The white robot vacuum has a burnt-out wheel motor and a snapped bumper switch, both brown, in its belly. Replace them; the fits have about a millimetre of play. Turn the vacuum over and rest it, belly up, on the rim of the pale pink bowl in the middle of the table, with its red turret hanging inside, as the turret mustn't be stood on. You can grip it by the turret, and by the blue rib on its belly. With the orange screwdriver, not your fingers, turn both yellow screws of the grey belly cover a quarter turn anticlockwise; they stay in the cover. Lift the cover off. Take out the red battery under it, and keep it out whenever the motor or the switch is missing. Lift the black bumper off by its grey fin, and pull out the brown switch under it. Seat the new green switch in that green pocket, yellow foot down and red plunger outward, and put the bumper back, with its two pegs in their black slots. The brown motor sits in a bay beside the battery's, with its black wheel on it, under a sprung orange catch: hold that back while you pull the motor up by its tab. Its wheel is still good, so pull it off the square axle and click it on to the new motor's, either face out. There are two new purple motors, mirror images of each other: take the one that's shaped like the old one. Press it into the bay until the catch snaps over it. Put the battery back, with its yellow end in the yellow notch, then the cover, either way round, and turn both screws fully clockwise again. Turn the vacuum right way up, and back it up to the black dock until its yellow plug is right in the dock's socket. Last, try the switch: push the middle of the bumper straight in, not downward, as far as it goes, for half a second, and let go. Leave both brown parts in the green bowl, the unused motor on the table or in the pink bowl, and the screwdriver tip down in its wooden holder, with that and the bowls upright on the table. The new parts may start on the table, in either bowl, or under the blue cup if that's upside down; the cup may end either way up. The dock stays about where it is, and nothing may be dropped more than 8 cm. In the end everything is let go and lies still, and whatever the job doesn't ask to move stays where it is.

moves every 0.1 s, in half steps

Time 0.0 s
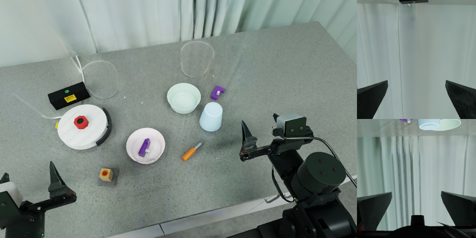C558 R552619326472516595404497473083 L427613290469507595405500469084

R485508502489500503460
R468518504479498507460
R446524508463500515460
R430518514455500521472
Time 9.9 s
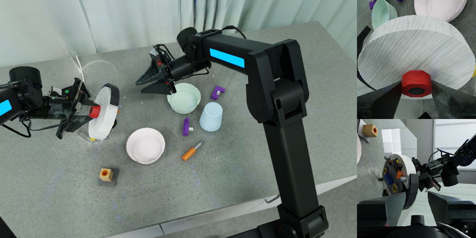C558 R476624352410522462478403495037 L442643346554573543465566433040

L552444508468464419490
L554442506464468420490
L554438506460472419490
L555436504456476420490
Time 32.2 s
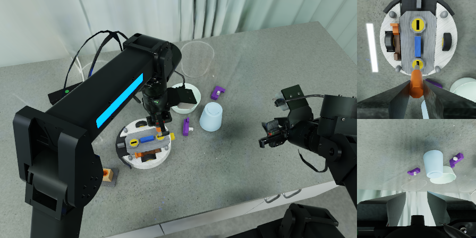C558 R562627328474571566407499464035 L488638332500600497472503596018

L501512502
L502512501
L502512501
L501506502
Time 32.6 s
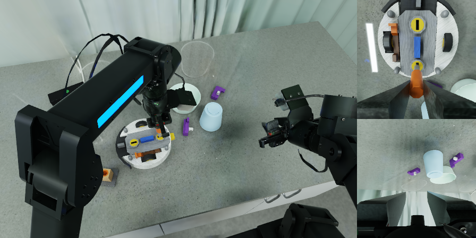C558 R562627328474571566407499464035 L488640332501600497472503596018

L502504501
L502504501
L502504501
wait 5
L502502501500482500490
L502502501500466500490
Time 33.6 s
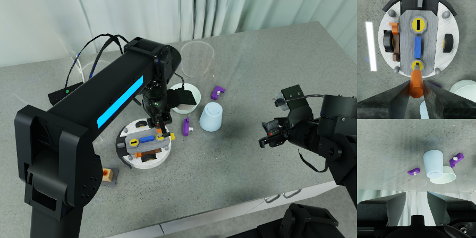C558 R562627328474571566407499464035 L488640332501600497467503594018

L502502501500450500490
L502502499500444500490
L502502499500442500490
L502502501500440500490
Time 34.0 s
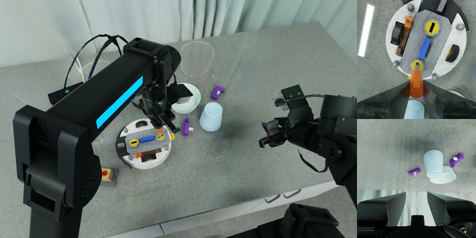C558 R562627328474571566407499464035 L488640332501600497438503579018

L502502501500440500490
L502502501501440498490
L502502501501440498490
L502502501498440499490
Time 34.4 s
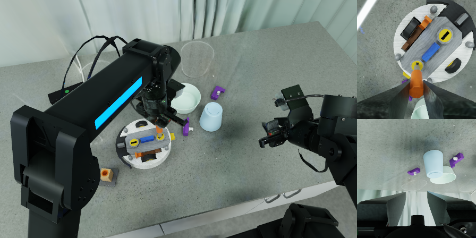C558 R562627328474571566407499464035 L489640332502600498415503552018

L502502501498438499490
L502502501501438498490
L502502501501440498490
L502502501500440500490
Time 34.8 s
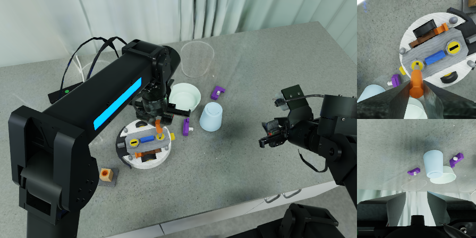C558 R562627328474571566407499464035 L489640332502600499402503518018

L502502501498440499490
L502502501500440500490
L502502501500440500490
L502502501500440500490
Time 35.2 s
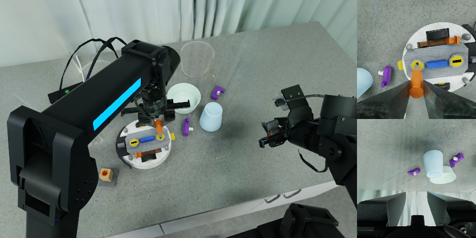C558 R562627328474571566407499464035 L489640332503600500402503482018

L502502501500444500490
L502502501500450500490
L502502501500470500490
L502502501500486500490
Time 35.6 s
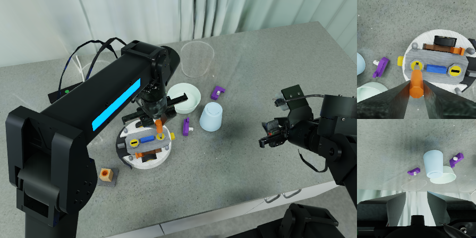C558 R562627328474571566407499464035 L489640332503600500409503459018

hold
hold
hold
L499498498499510502490
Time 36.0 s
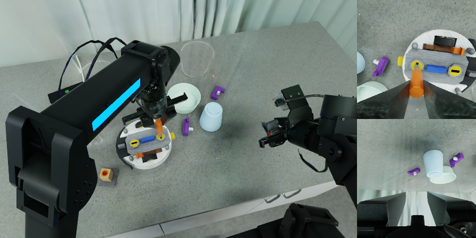C558 R562627328474571566407499464035 L489640332503600500409503458018

L499494496499522502490
L497478495498522501490
L497464495498514501490
L495452496499510502490
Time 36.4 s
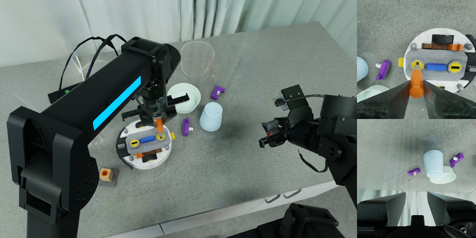C558 R562627328474571566407499464035 L490638331504600499406503467018

L494448498501510502490
L482462499503532503490
L472476497503552503490
L460482493503574505490
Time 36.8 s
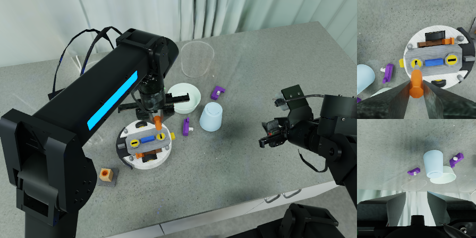C558 R562627328474571566407499464035 L488634331504600498401504488018

L454480494505586504490
L452480493505594504490
L452482495505596504490
L452482495505596504490
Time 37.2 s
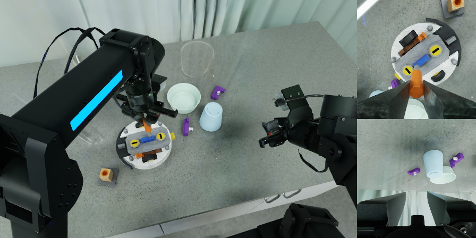C558 R562627328474571566407499464035 L480633329503600496409504542018

L452482493505596504490
L454480496506596502490
L454480496504598501490
L459490497504586501490
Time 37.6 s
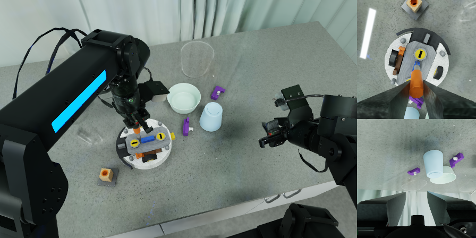C558 R562627328474571566407499464035 L473633327501600496447504585018

L466500497504576501490
L478514498504546501490
L486522498502522501490
L491510502502508501490
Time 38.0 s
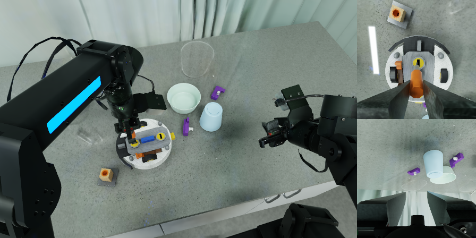C558 R562627328474571566407499464035 L470637326501600496471505596018

L495494505
L495488503
L496488501
L496488501
L496488501
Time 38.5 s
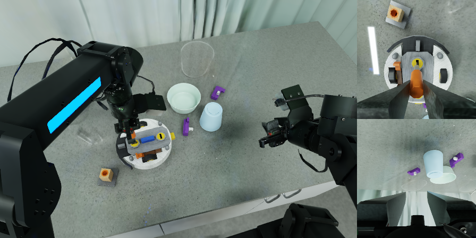C558 R562627328474571566407499464035 L470638327501600496472504596018

L496490501
L496492501
L498494499
hold
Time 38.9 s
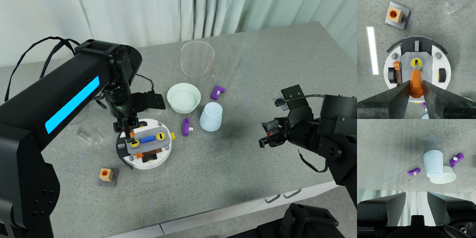C558 R562627328474571566407499464035 L469637327501600497472503596018

hold
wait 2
L500500500506498502490
L502502499511494505490
L504508499507496504490
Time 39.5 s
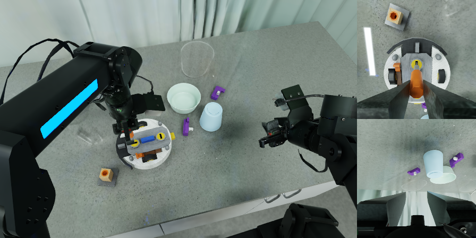C558 R562627328474571566407499464035 L469636326499600500471500596018

L506512502
L502516501
L500518500
L500518500
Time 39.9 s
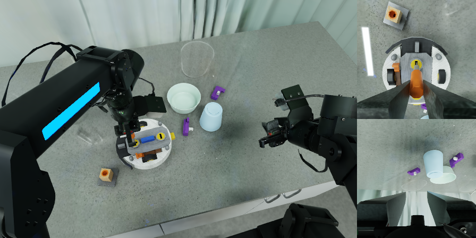C558 R562627328474571566407499464035 L469638326499600501471499596018

L500520500
L500516500
L500510500
L500508500
